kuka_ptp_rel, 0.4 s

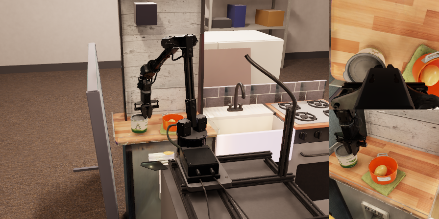R joints 25 9 30 1 51 13, 261 116 72, 3 2 -100, 20 -98 -1, 7. Camera -921 231 561, 92 -14 -37, -16 -99 -1

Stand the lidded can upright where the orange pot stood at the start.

PTP_REL {A1 -0.03, A2 -0.20, A3 0.20, A4 0.03, A5 -0.22, A6 0.03}
GRIP(24.7)
